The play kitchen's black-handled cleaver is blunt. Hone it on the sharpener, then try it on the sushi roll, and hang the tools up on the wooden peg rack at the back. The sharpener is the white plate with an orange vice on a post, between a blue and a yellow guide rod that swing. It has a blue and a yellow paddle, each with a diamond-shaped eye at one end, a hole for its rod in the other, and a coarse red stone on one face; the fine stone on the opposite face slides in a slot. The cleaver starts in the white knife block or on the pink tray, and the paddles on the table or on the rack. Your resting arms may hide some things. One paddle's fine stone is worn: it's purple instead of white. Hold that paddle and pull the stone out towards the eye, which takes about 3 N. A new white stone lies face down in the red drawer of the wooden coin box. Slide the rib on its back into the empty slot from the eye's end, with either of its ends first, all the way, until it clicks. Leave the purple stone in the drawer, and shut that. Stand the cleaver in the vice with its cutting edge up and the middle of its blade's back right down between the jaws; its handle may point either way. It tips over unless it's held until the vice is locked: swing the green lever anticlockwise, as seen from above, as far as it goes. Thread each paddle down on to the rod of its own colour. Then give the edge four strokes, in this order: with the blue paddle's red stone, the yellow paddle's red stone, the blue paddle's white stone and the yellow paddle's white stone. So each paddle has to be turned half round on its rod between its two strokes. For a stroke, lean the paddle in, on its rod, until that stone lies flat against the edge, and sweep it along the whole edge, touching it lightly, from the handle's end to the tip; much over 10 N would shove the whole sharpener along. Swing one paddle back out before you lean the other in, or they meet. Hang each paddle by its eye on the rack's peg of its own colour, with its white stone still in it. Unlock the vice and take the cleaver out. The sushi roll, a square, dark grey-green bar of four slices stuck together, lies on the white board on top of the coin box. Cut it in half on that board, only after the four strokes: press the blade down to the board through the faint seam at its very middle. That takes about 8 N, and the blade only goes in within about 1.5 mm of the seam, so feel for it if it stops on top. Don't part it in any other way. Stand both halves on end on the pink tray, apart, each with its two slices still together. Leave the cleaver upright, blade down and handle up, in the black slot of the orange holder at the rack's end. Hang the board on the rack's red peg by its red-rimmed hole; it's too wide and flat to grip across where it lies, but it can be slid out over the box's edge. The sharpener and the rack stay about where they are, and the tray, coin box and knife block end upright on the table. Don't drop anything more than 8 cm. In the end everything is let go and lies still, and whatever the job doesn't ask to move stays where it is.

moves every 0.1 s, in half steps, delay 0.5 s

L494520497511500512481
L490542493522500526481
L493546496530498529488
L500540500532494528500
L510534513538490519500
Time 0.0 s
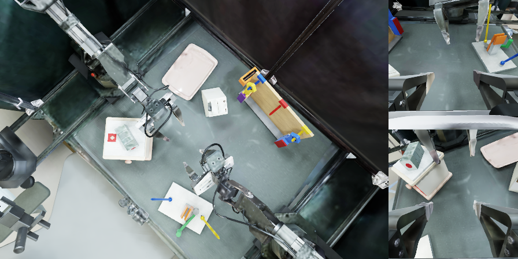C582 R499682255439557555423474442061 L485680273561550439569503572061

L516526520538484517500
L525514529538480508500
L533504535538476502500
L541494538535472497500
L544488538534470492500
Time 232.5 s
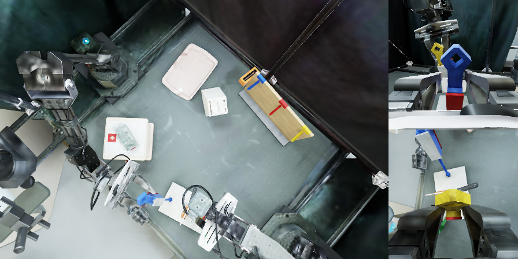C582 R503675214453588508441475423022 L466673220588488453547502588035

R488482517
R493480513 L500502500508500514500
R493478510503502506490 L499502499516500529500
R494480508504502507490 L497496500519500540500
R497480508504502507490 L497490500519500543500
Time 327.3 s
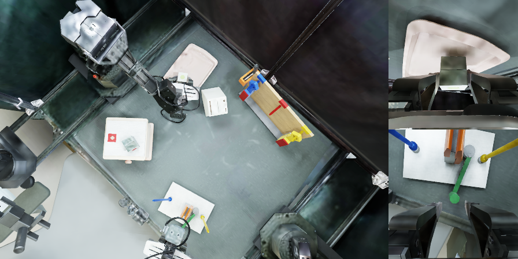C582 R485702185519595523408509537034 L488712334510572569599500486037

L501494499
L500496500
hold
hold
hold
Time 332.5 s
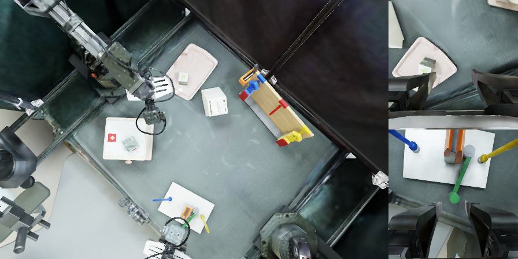C582 R485702185519595523408509537034 L465688312513598517597484518056

L451490439458488490500
L454490434456490489500
L458492427458490490500
L462492423458492490500
L470496419462492489500
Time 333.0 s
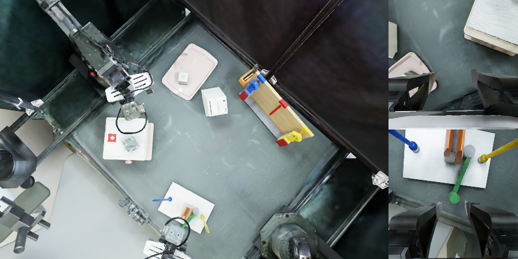C582 R485702185519595523408509537034 L454685304520597488593485534056

L477496420466494488500
L482500432473498489500
L490504443480500491500
L497506453487500493500
L498508460490502493500
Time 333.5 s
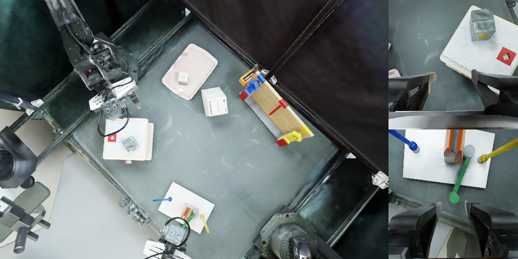C582 R485702185519595523408509537034 L445682289530586459587493550056

L495508466494502494500
L495508472496502496500
L495508474496504496500
L495506477496504496500
L493508479497502497500
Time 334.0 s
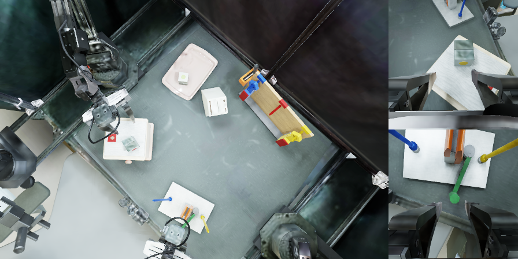C582 R485702185519595523408509537034 L442680277537574445583500555056

L493510479499502496500
L493506481
L495506489502506496500
L495506491
L496506493
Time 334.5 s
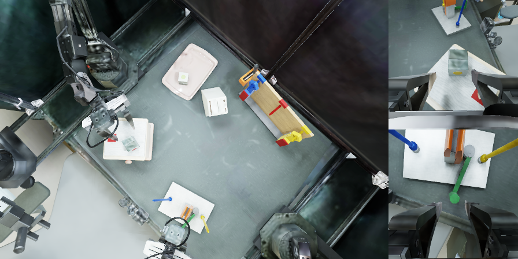C582 R485702185519595523408509537034 L442680272540570441582502557056

L497506494
L496508496
L497506497
L497502497
hold
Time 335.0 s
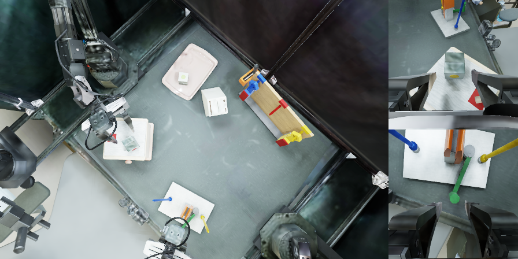C582 R485702185519595523408509537034 L442680270541568439582501557056

hold
hold
hold
hold
L504508490
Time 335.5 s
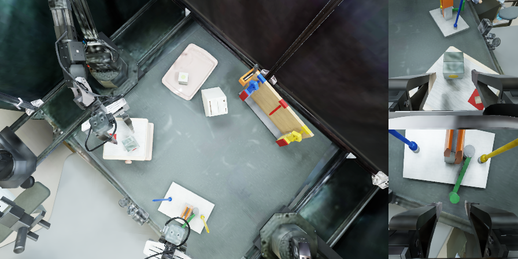C582 R485702185519595523408509537034 L441681269540569440583501556056

L510518485
L512516486
L514516489
L516514491
L516516493
L513512496
L513510496
L513512496
L514512495
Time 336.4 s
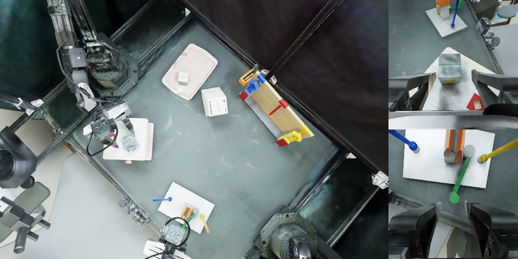C582 R485702185519595523408509537034 L442684266539569439584500554056

L514512495
L511508497
L508502500
L507500502
L507498502
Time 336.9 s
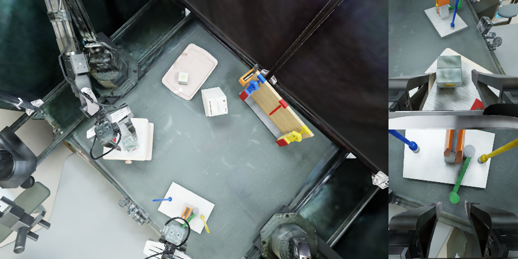C582 R485702185519595523408509537034 L443687264539569439584500554056

L508500503
L508498503
L507498502
hold
hold
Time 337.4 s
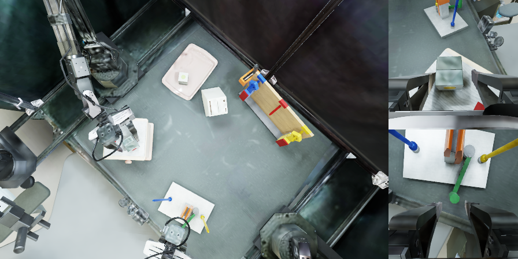C582 R485702185519595523408509537034 L444688263539569439584500554056

hold
L501500501499498501495
L500500500499498501495
L500498500500500500490
L500500500500500500490
L500500500500500500490
L500498500500500500490
L500498500500502500490
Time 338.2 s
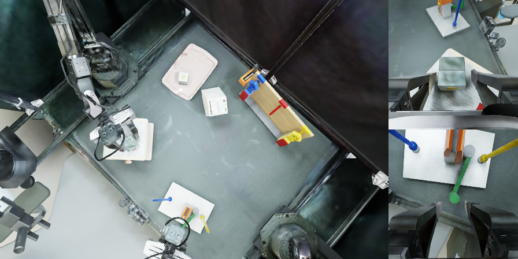C582 R485702185519595523408509537034 L445688263540569440583501556053

L500498500500500500490
L500500500500500500495
L499498499500500500495
L499498499500500500495
L499498499500500500505
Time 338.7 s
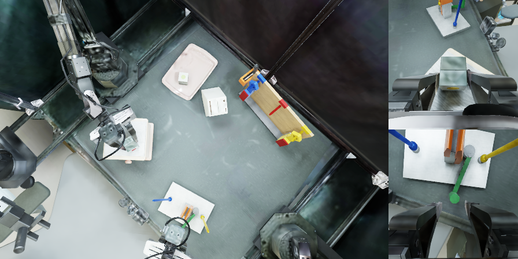C582 R485702185519595523408509537034 L445688264540569440583501556038

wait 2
L499470499
L500442500
L505434520503496509500
L509444541507492519500
L517466564512484527500
L519482575515480533500
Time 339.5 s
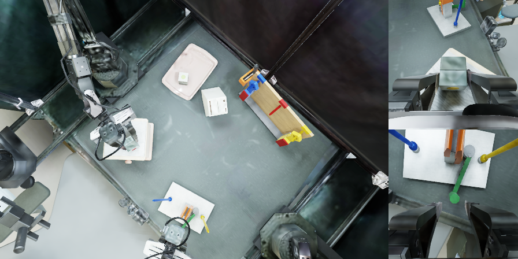C582 R485702185519595523408509537034 L445688264540570440583500556037

L513492560512486527500
L514490558511486526500
L514490567513486529500
L516492557511486523500
L517494561511484526500
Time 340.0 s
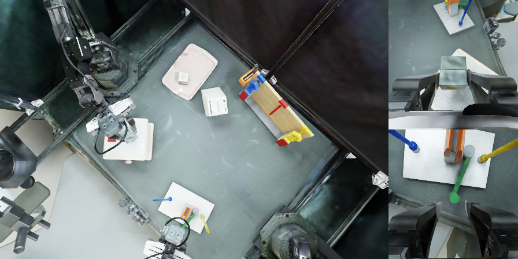C582 R485702185519595523408509537034 L447677272536577447581504559037

L514492564513486529500
L517492558511486523500
L518494560512486524500
L520498564513488529500
L520498556512488524500
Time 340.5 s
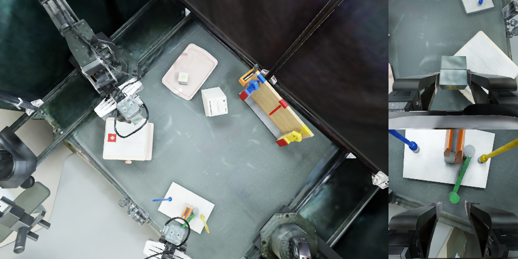C582 R485702185519595523408509537034 L451676286525588460572511568038

L524502557513486526500
L525504561515488527500
L523506553514488523500
L530510555512486524500
L535514557515488527500
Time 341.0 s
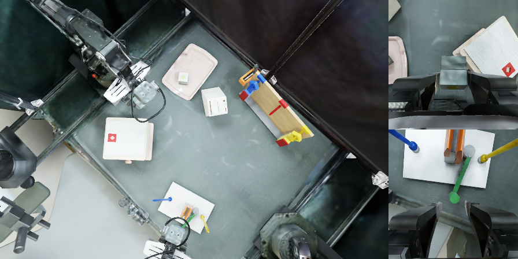C582 R485702185519595523408509537034 L455675302509596473561516577038

L533514552514488523500
L535516552514488523500
L541522555513488526500
L540522551514488523500
L544528549514488523500
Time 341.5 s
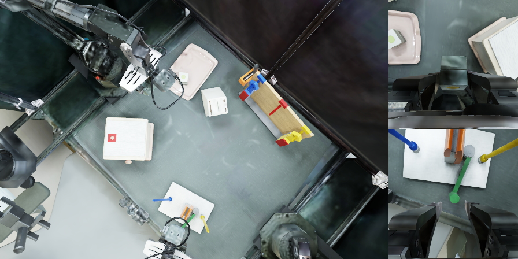C582 R485702185519595523408509537034 L460677313495598483553518583038

L548532548514490523500
L548532548514490523500
L551534548514488523500
L554536548512488524500
L551536548514488523500
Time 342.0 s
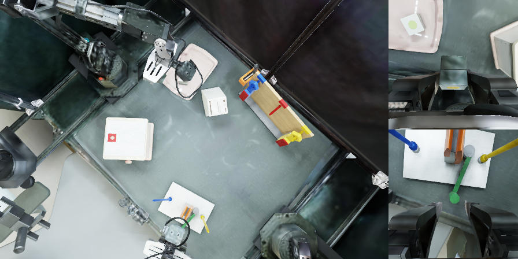C582 R485702185519595523408509537034 L468681324478597492541516590038

L552536549515486524500
L552536549515486524500
L551534548514486523500
L550534549515486524500
L551534551515486524500
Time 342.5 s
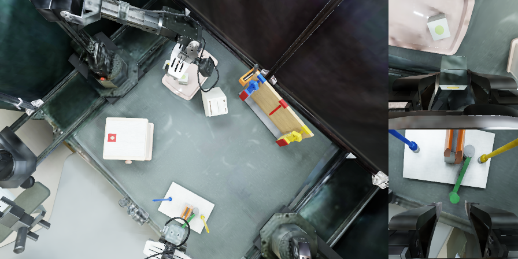C582 R485702185519595523408509537034 L480689334461592500532513594038

L550532549516488523500
L544532544514488520500
L537530536512490516500
L529524530510492513500
L523518525507492510500
